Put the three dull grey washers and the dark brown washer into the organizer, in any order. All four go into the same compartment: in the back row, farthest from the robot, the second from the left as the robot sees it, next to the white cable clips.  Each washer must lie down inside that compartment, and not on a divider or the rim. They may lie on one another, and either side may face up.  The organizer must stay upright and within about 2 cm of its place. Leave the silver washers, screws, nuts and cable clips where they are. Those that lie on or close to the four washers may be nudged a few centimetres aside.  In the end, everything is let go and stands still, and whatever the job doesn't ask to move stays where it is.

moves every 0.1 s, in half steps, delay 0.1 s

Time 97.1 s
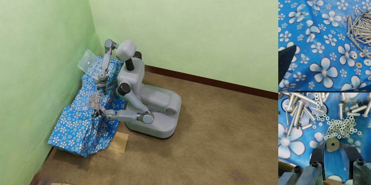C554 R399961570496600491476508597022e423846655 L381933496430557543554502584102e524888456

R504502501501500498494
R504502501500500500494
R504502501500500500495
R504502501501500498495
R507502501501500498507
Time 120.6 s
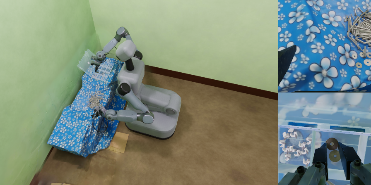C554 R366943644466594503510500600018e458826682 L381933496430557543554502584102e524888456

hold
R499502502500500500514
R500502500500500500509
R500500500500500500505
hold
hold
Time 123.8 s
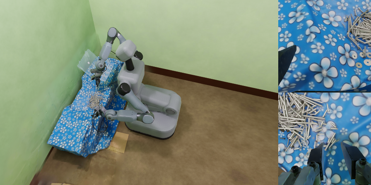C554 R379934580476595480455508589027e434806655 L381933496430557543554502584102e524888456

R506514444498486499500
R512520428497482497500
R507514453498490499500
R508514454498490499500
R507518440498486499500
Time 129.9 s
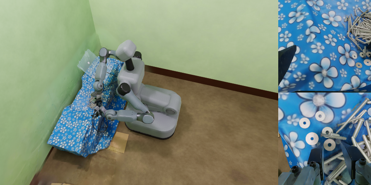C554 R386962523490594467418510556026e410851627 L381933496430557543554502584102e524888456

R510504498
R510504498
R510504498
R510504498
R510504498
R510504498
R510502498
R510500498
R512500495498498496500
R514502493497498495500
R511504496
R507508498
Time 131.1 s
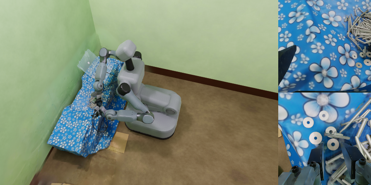C554 R387962523491594466417512555026e410851627 L381933496430557543554502584102e524888456

R507508498501498498495
R508508499501498498495
R508506499500500500494
R506506502498500499494
R506508502500500497494
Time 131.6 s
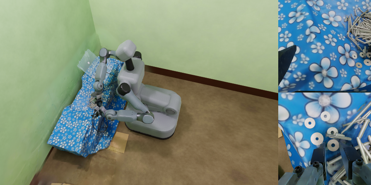C554 R388962522492594466417513555020e410852627 L381933496430557543554502584102e524888456

R505508504501500498494e498494496
R505506504503500500494
R505506504503500500495
R505506504501500498495
R505504504501500498507
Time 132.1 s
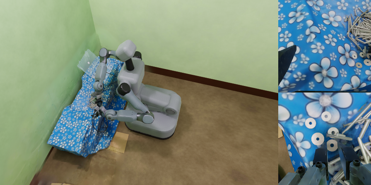C554 R388962522492594466417513555017e410851627 L381933496430557543554502584102e524888456

R505500504
R505492504
R503484503
R500472500e498462499
R497462500e497452497
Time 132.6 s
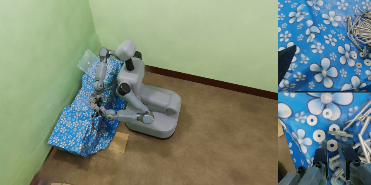C554 R389960523493594467418513555017e410850627 L381933496430557543554502584102e524888456

R497474500
R500490500
hold
hold
hold
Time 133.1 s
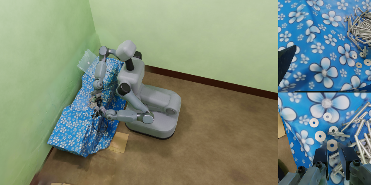C554 R388956523493594467417513555017e410844628 L381933496430557543554502584102e524888456

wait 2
R505492525499506502500
R509482553502514501500
R511478570502516501500e519452548
R513476567502516501500e522446545
R512478574504516501500
R509486548502510501500
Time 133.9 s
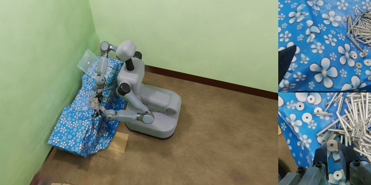C554 R390951536488594469425512565017e414837638 L381933496430557543554502584102e524888456

R510486546502510501500
R511480560502514501500e525462538
R511476570503516503500e533454544
R508484549503510503500
R509486548502510501500
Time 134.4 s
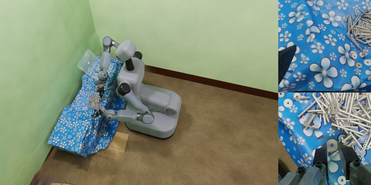C554 R392946550482594472433510574017e420829648 L381933496430557543554502584102e524888456

R510482562503516500500
R509478572503518500500e540460543
R507484546502510501500e528464522
R502486549502510501500
R503484561502516501500
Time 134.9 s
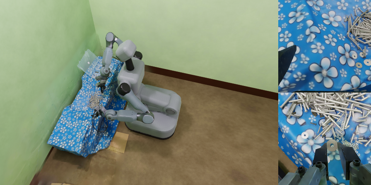C554 R394942564479595475442508581017e428823657 L381933496430557543554502584102e524888456

R501482572502520501500
R503488548502512501500e531472522
R499488550502512501500e532470518
R496486563502514501500
R491484574502518501500
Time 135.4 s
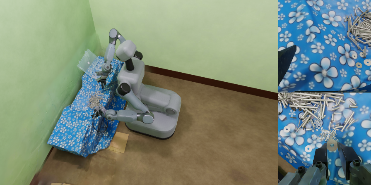C554 R394938578475595479454507588017e437817664 L381933496430557543554502584102e524888456

R495490549502512501500
R492490549503512500500
R489490562503514500500e538482520
R483488575503518503500e547480522
R487492552502512501500
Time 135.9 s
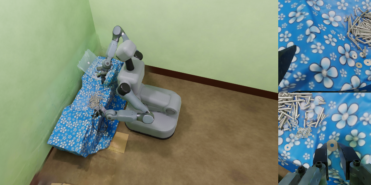C554 R392935593472595484465505594017e448814671 L381933496430557543554502584102e524888456

R484492549502512501500
R479492561502516501500
R474492573502520501500
R481494552502512501500e520484504
R479494551502512501500e516482500
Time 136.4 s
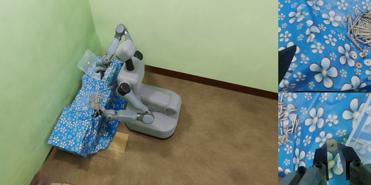C554 R388933607469594489478504597017e456813676 L381933496430557543554502584102e524888456

R475494563504516501500
R468494573503518503500
R478496550502512501500
R478496550502512501500
R473494561502516501500e511486499
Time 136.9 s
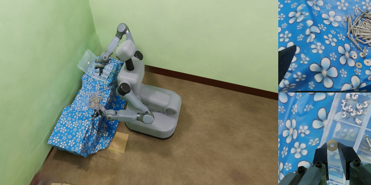C554 R382932620467594494489502599017e460811677 L381933496430557543554502584102e524888456

R470492574502518501500e513484498
R478494553503512500500
R479498551503514500500
R473502561502516501500
R470504572503518503500
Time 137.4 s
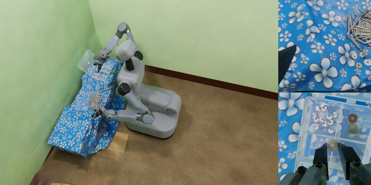C554 R376931634466594500502501600017e462809677 L381933496430557543554502584102e524888456

R481504550502514501500e495494496
R492524527501506498500e485500493
R491534519
R494540516
R499526510
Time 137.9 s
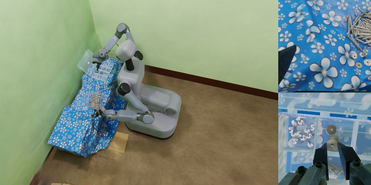C554 R372935643465594503509500600017e461810677 L381933496430557543554502584102e524888456

R500520506
R497522503
R500524503
R500520503e487500494
R500518503e488498492
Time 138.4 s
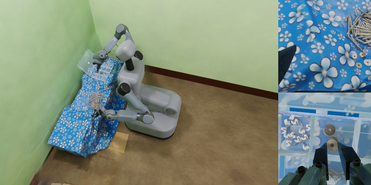C554 R372940644466594503509500600017e458812677 L381933496430557543554502584102e524888456

R500516503
R502518504
R500516503
R500510503
R500506503
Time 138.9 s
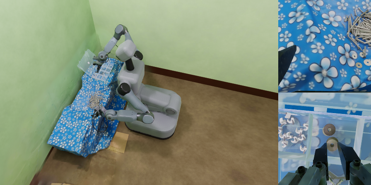C554 R371943644466594503509500600017e456813676 L381933496430557543554502584102e524888456

R500504503
hold
hold
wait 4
R500500500500500500514
R500500500500500500508
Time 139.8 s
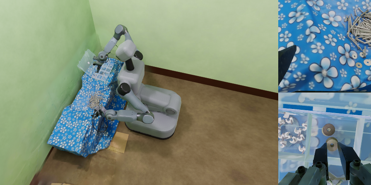C554 R371943644466594503509500600018e456813676 L381933496430557543554502584102e524888456

hold
hold
hold
hold
R504472498
R508444497
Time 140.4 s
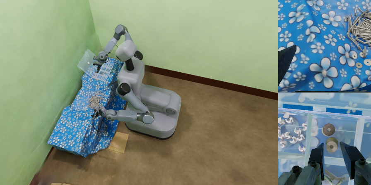C554 R372943644466594503509500600025e457812676 L381933496430557543554502584102e524888456

R517410496500500503532
R527394494500500503532
R535388490499500502540
R538388493500500500540
R521430497502498501540
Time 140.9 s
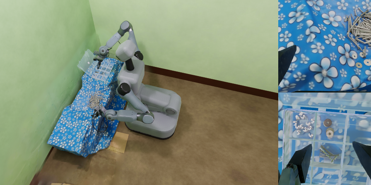C554 R379921643466594503510500599068e470803677 L381933496430557543554502584102e524888456

R503474497500498503526e517482493
R504498498500500500512e501490493
hold
hold
hold
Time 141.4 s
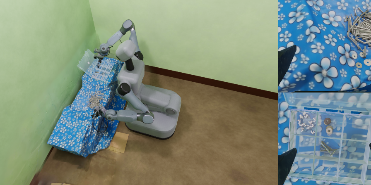C554 R380915643466594503510500600101e476800677 L381933496430557543554502584102e524888456

hold
hold
hold
hold
hold
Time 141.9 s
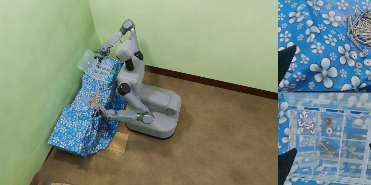C554 R380915643466594503510500600101e476800677 L381933496430557543554502584102e524888456

hold
hold
hold
hold
hold
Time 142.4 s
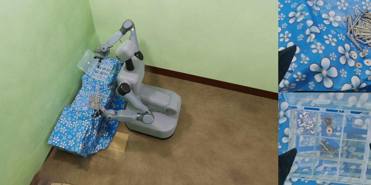C554 R380915643466594503510500600101e476800677 L381933496430557543554502584102e524888456

done
